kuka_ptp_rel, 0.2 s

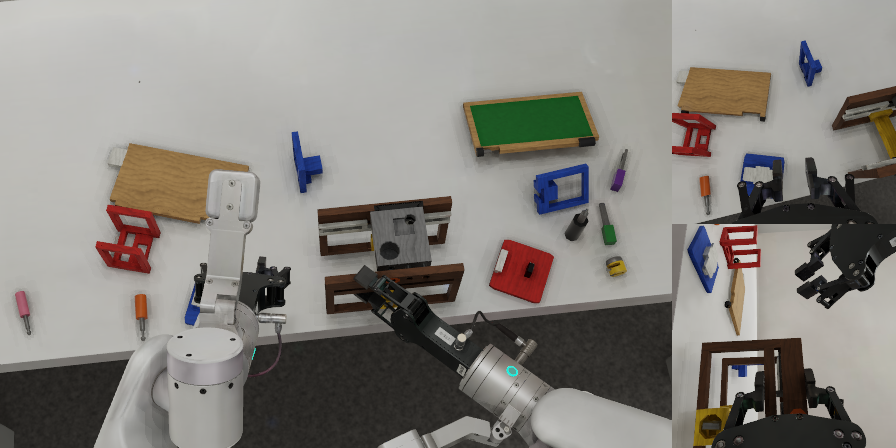R joints 40 29 -89 -69 -33 4 -35, 514 14 100, 71 70 -2, 2 1 100, 37. L joints -20 20 25 -99 -57 61 40, 539 141 137, 67 -11 -74, -17 -99 0, 22. Camera 193 89 1060, 38 -5 -92, -12 -99 0

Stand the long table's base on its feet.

R: PTP_REL {A1 -0.65, A2 -1.13, A3 -0.37, A4 1.97, A5 -0.98, A6 0.34, A7 -1.79}
R: GRIP(0.0)
L: GRIP(22.3)
